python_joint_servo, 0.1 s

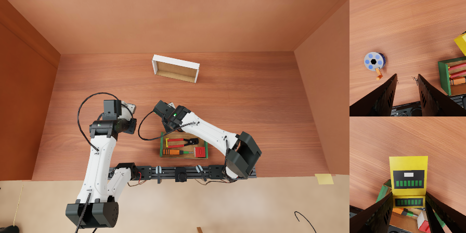R joints 53 103 79 -57 6 29, 240 32 105, 18 7 -98, 38 -92 0, 56. L joints 0 64 53 -60 5 15, 234 240 150, 33 -8 -94, -25 -97 -1, 41. Camera 39 25 878, 30 0 -95, -1 -100 0
right.servo_j([0.917, 1.796, 1.388, -0.989, 0.097, 0.503])
right.gripper.move(0.056)
left.servo_j([0.003, 1.110, 0.923, -1.048, 0.086, 0.262])
left.gripper.move(0.041)

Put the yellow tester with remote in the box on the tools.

right.servo_j([1.041, 1.723, 1.325, -1.022, 0.166, 0.825])
right.gripper.move(0.016)
left.gripper.move(0.040)
